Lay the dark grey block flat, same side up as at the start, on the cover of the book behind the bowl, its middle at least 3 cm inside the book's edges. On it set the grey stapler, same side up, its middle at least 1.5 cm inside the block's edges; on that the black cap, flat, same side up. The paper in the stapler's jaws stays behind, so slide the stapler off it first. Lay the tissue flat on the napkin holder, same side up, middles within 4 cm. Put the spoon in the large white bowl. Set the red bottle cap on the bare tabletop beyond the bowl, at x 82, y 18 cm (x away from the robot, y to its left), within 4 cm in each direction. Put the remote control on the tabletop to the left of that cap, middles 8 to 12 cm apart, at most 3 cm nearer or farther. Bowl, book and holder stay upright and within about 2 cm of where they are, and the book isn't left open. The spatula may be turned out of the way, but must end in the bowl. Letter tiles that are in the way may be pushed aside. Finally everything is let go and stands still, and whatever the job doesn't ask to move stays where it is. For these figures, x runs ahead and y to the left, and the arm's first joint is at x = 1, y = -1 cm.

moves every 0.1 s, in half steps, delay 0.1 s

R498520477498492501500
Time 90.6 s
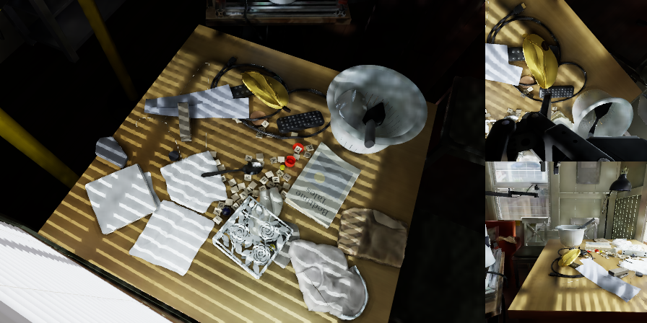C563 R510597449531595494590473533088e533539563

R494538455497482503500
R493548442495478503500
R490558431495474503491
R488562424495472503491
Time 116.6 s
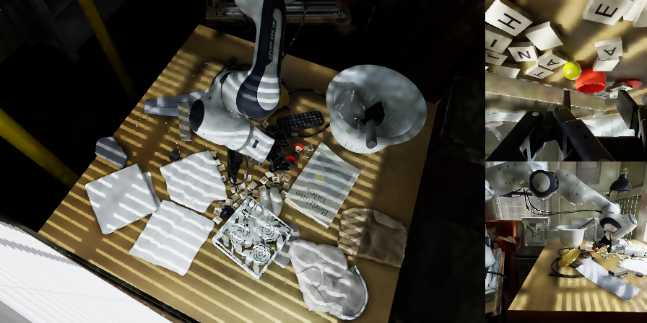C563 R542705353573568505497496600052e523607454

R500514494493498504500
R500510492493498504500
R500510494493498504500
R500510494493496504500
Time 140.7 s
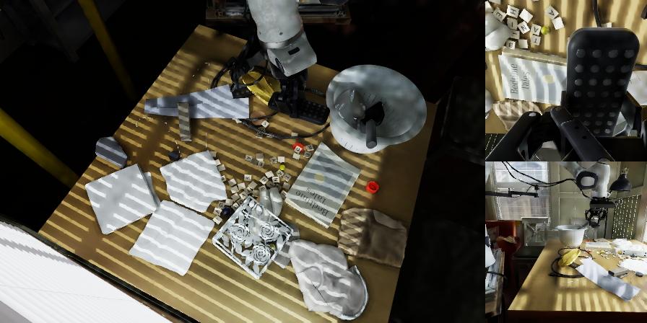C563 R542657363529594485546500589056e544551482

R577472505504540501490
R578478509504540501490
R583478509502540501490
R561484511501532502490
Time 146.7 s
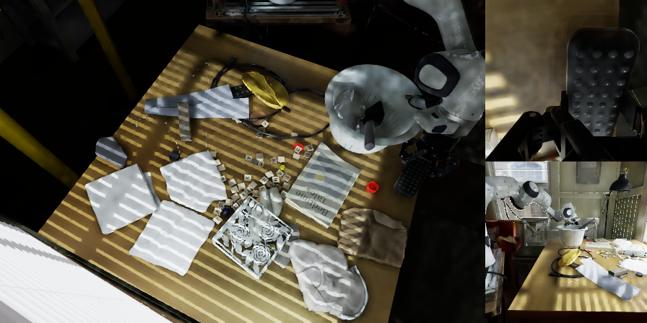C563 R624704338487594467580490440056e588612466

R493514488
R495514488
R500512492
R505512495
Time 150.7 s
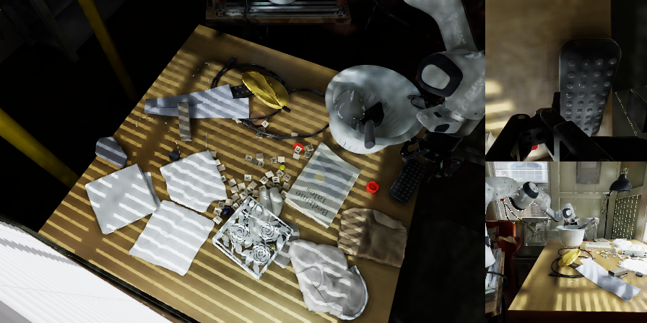C563 R630703340487593466580489440070e590612467

R568458532499490502500
R560462523499490504500
R559450519501486504500
R564436518503482505500
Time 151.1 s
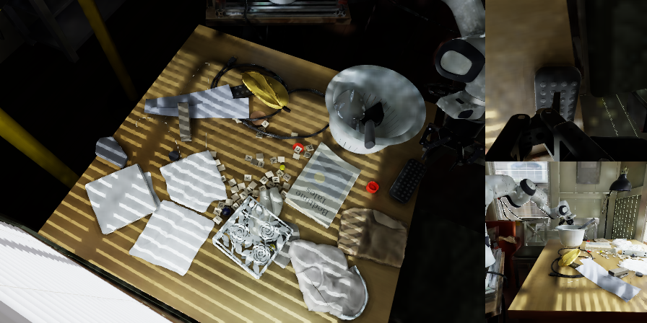C563 R642697344490593464583488445070e594607471

R540400505503480505500
R517368490503478503500
R489348480503476503500
R469340477503476503500
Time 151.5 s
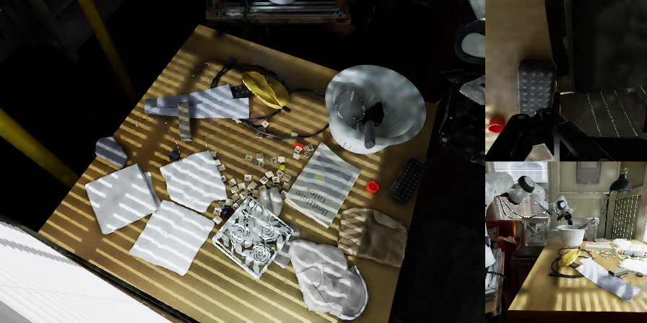C563 R648681344493592462587488453070e595601472

R436354490503474505500
R410372508503472505500
R396414529503474505495
R396446544503476505495
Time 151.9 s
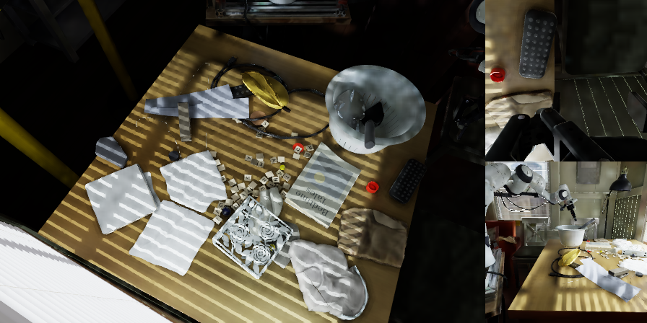C563 R638658340496592460592488463069e591586475

R401472555503478505500
R427488552501482504500
R427488552501482504500
R420484548499482504500
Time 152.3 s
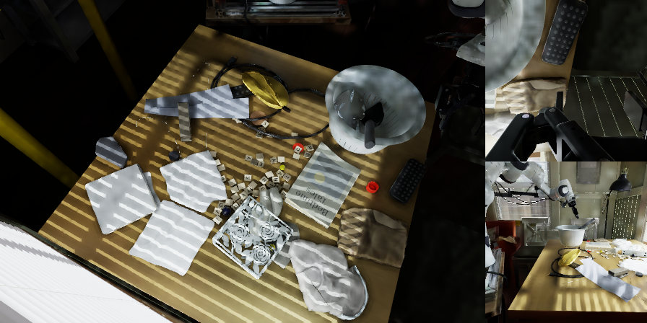C563 R626655346498592460595489471065e587571481

R408478545497480503500
R419476536497484503500
R416474533498484501494
R413474530495482503494
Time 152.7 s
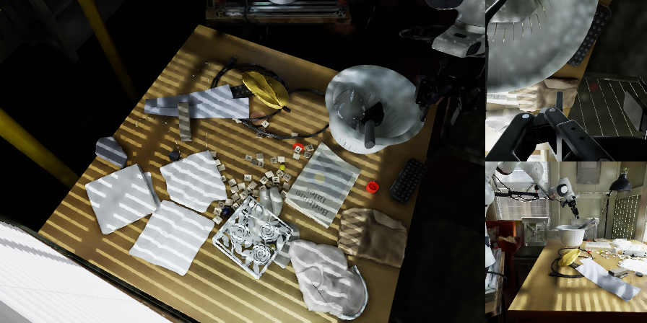C563 R615654351500591459597490477064e582561486

R405474527495482503495
R415478520495484503500
R410478516495484503500
R406478511493484502500
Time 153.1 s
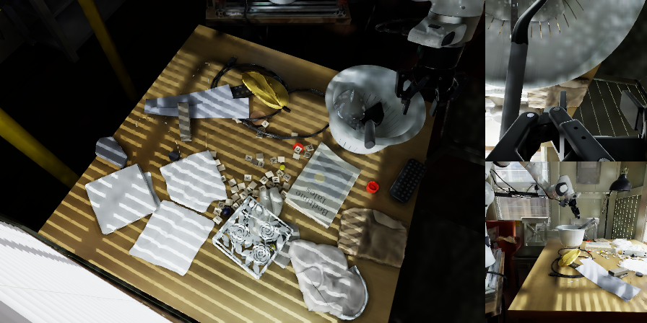C563 R604653356502591458598490485059e576554489

R398480509494482500500
R415482505496486501500
R414484503494486498495
R413484500494484498495
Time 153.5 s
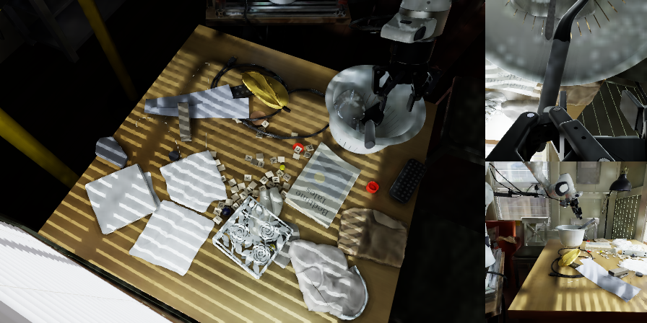C563 R592653358504590457599492492058e569550491

R403488498492482498495
R415486493494486498500
R411488492494486500500
R410488489494486500500
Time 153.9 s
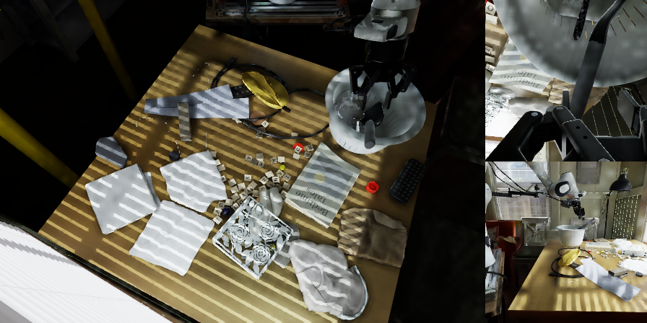C563 R580654360507590456600492499054e562547492

R401492489492484500500
R414492486492488498500
R409492485492488500495
R406492486492486500495
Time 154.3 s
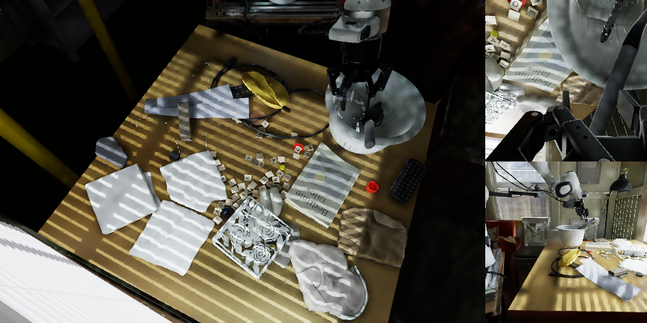C563 R569655361510589455599492506052e557546491

R398494486492486500500
R411492485494488500500
R407494484494488500500
R405496484492486500500
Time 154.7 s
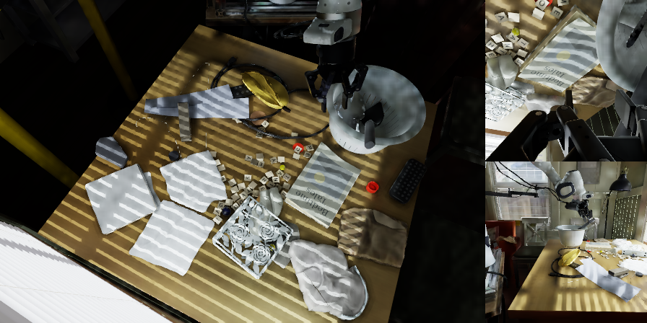C563 R557656361513588454599493513048e551545491

R396500485492486500500
R409498485494488500500
R407500484494488500494
R409504485494486498494
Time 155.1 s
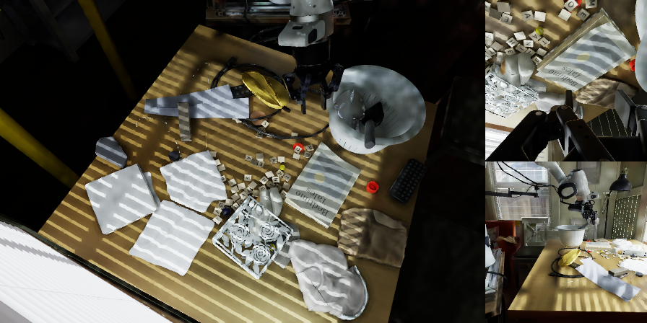C563 R545658361515587453598494520047e547545490

R401510483494484498495
R412508480494488498500
R409512475494488498500
R407518470492486498500
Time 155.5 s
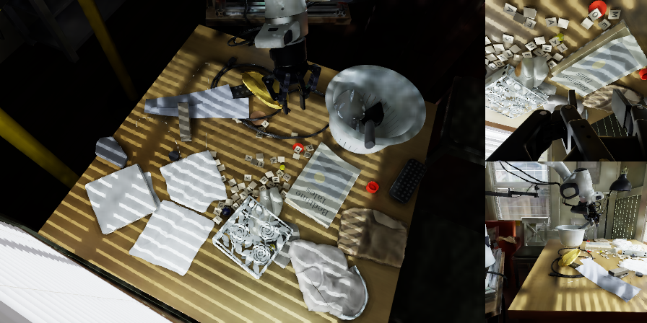C563 R533660363518587453596495527042e542546489

R400524466492484498500
R411522461492488498500
R406526457492488498494
R405530455492488498494
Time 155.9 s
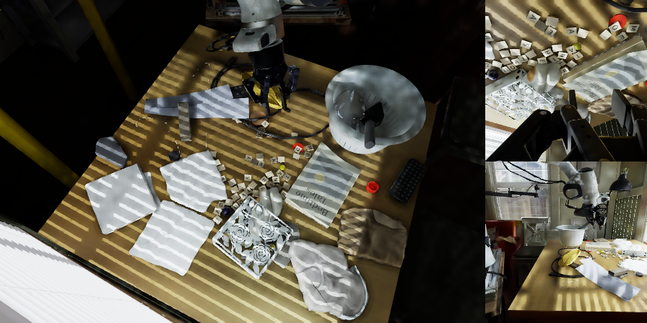C563 R523664364521586453594496533041e538547487

R396536454492486498500
R409530456492488498500
R407536453492488498500
R405538453490488497500
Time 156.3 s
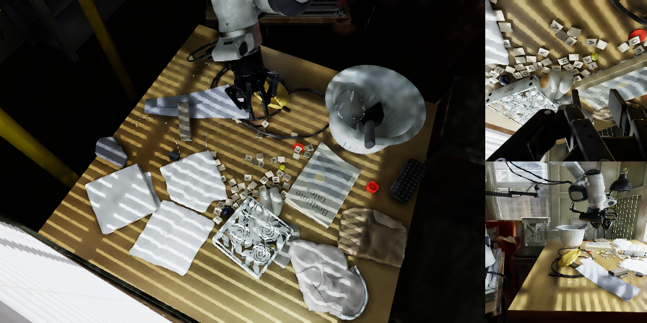C563 R512669364524586454592496540036e533551483

R397544452490486497500e433558450
R409538454490490497500e440554456
R403540454490490497495
R400544455490488499495
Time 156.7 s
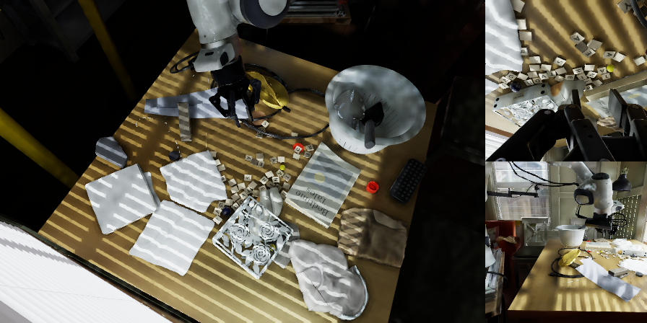C563 R503675362527585454589497545035e527555479

R396546456490486499500
R406540457490488499500
R410538458490490497500
R418532458490490497500
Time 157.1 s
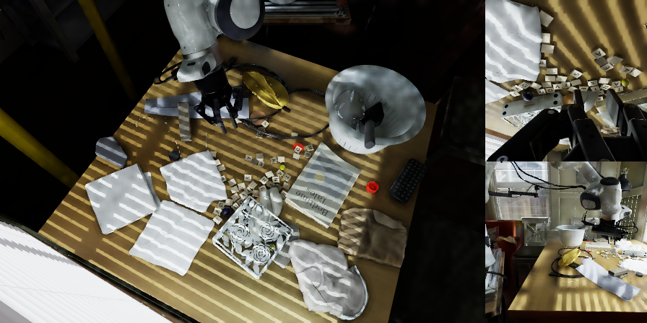C563 R493681361529584455586498551031e521560476

R424528460490492497500
R429526464492492500500
R434522467492494500500
R440520469492494500500
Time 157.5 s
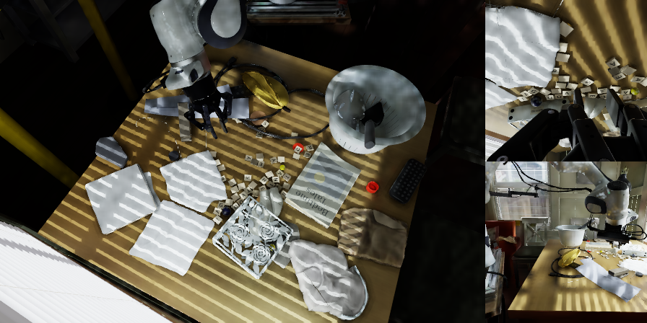C563 R487684360531583455584498554031e517565473

R444516472494496498500
R445516472494496498500
R445514474494496498500
R444516476494496500500
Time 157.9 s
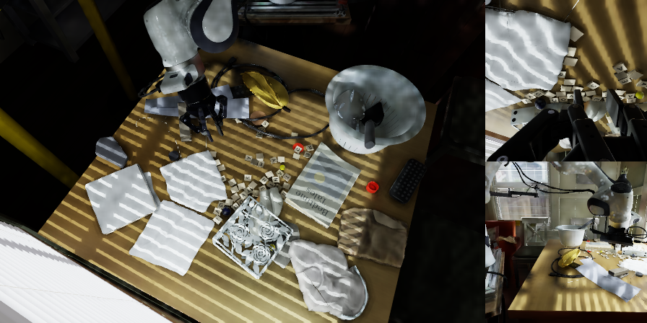C563 R485686359532583454583498556031e515567472

R448514477494496500500
R454512479
R458508480
R462506479
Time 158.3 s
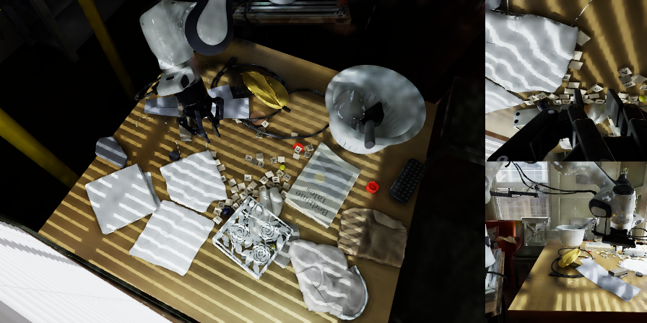C563 R483687358533583454582499557031e514569471

R462506481
R464504480
R472498480
R485492481
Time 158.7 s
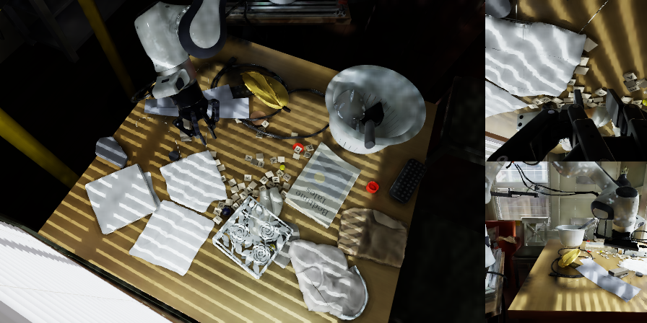C563 R479689358533582454582499557031e512571471

R496488486
R502490492
R504494499
R503498503
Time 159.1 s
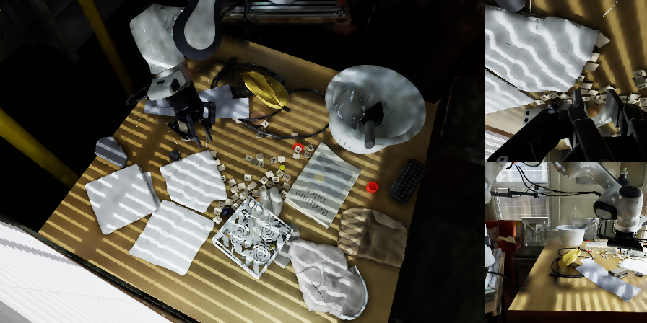C563 R478688355533581452582500558031e511572470

R502500507
R502500507
R502500507
R502500507
R502500507
R502500507
R502500507
R501498504
R501498504
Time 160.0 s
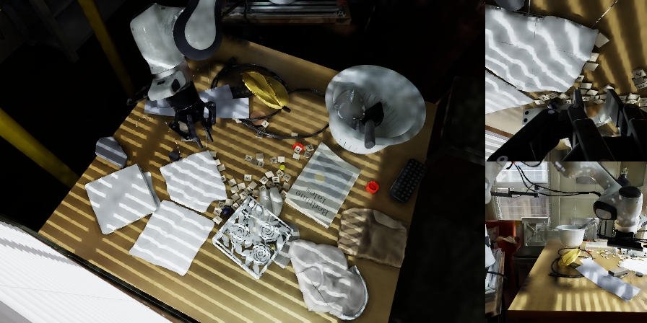C563 R478688356533581453582500558031e511572470

R501496502
R499496502
R499496502
R499496502
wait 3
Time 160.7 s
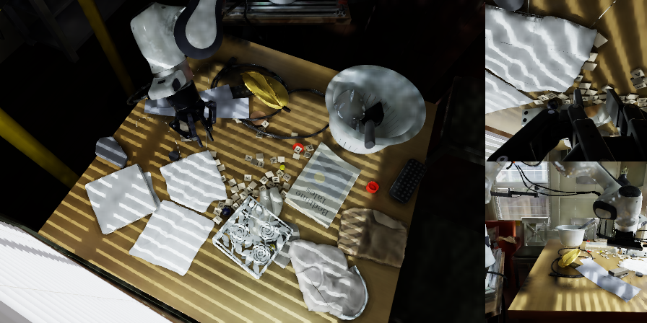C563 R479687356533582453582500558031e512572470

hold
hold
R503530497
R507554496502504501500
R508560494
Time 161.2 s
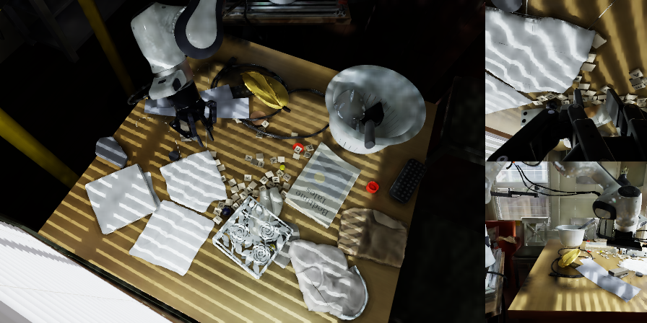C563 R479689357533582453582500558031e512572470

R508568488
R505564483
R502558480
R498542477494504498500
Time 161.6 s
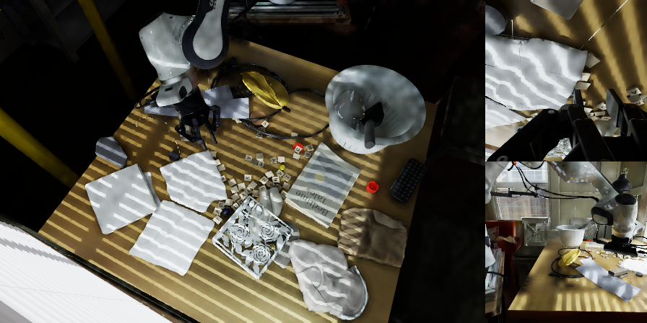C563 R481697359532584456582498557031e512575468

R495536472492502498500
R494530469492502500500
R492530469490500499500
R494532469490500499500
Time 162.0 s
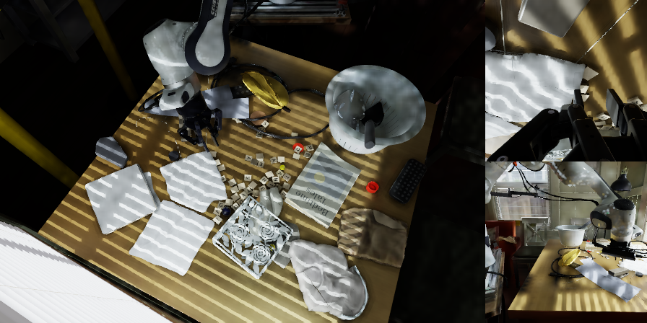C563 R481701359532584456583498556031e512577467

R494528471490500499500
R492528471492500500500
R492528471492500500500
R492524471490500499500
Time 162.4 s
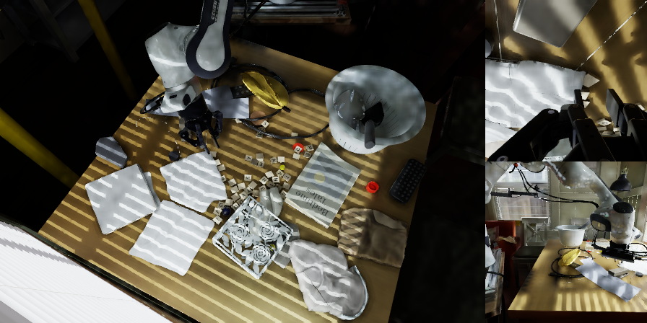C563 R481703359532584456583498556031e511578467

R492520471490500499500
R492516471490500499500
R492514471490500499500
R491512473490500499500
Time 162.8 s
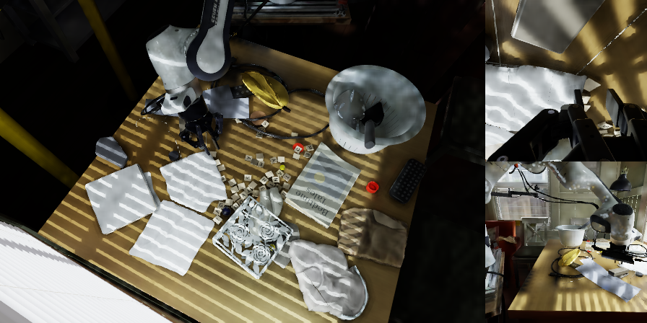C563 R482704359532584456583498556031e511580466

R491512473490500499500
R492512477492500498500
R492508483
R493504490
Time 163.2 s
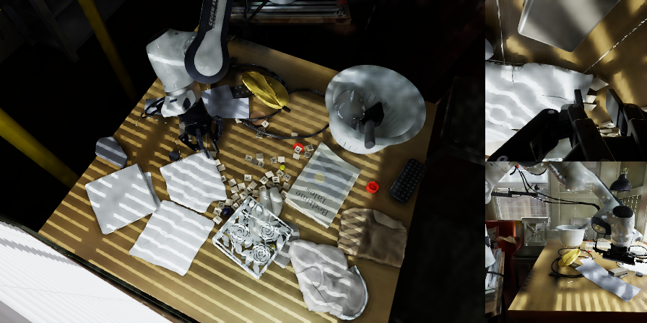C563 R481706356532582453583500556031e510582466

R497502497
hold
R505502504
R505500504
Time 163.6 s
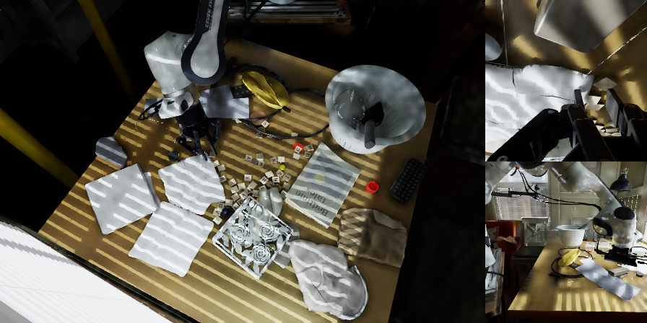C563 R480706355532582452583500555031e509583465

R505500504
R505500504
R505500504
R505500504
R505500504
R505500504
R505500504502498501469
R505500504502498501469
R503500505502498501471
R503502505502498501481
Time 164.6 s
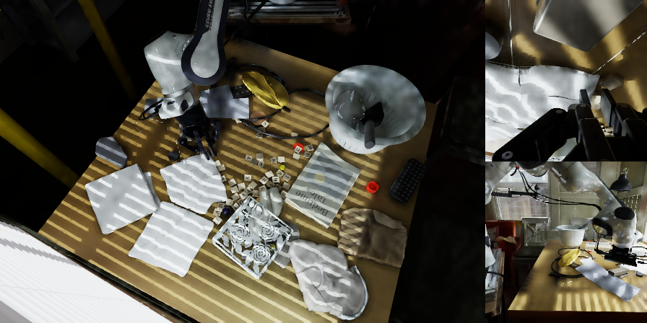C563 R480706354532581452583500556010e509583465

R500502506502500501490
R498502506501500502491
R496502505501500502491
R496502505501500502491
R496500505
R496500505
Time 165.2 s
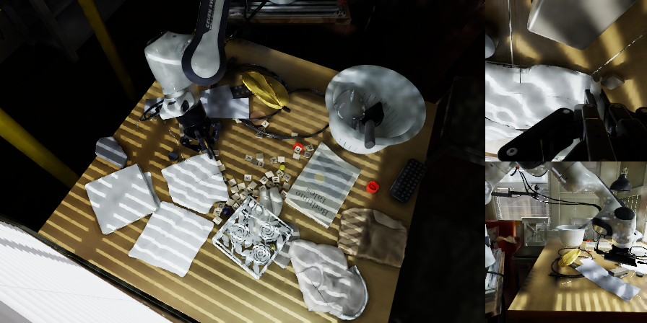C563 R481706355533581452583500556009e509583465

R496500505
R497500503
R497500503
R497500503
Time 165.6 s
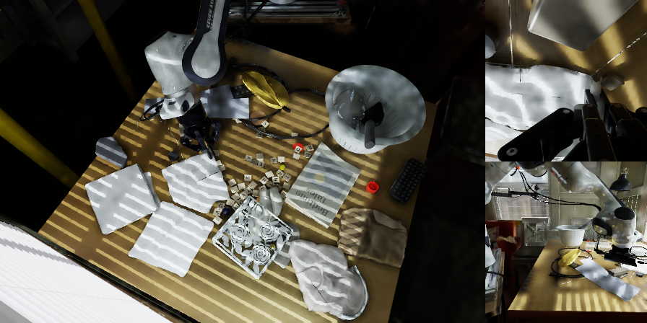C563 R481706355533582452583500556009e510583465

R497500503
hold
hold
hold
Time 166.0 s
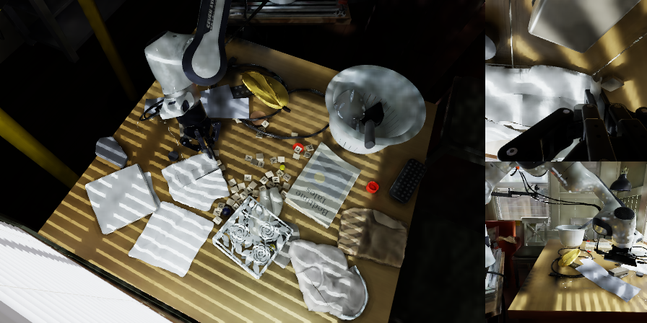C563 R481706355532582453583500556009e510583465

R499460498503504497491
R498420493504508495491
R499378481505516491491
R502344471506522485491
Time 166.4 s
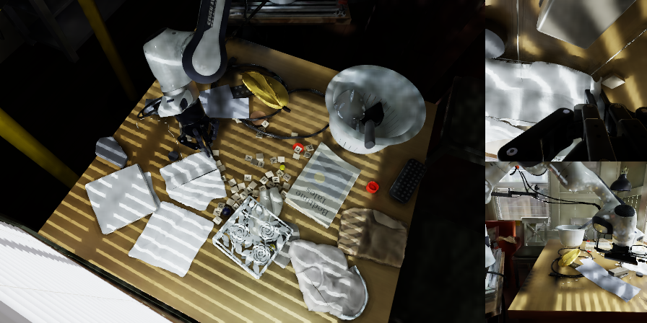C563 R478701355530583453584500554009e511579466

R502332457507532481491
R496334447508540479491
R493356438508546479491
R487376428508548479491
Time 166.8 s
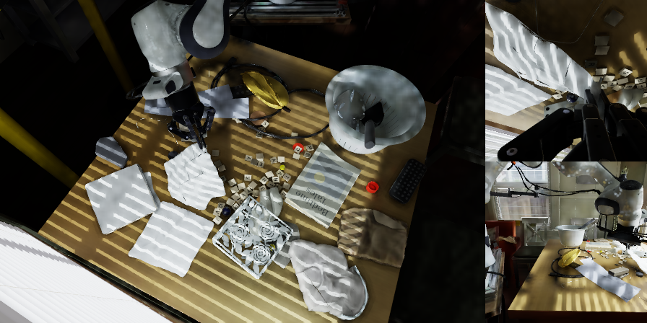C563 R476677348526583450593493537009e515571469

R486406423506550479491
R487428422504550478491
R489448422502552478491
R487462422500552479491
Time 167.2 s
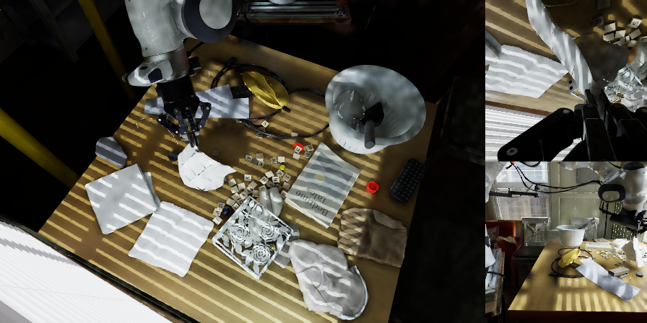C563 R474665341520582446598484512009e519570469

R485476419499552481491
R486486417497554482491
R488492418497554482491
R490496418495554482491
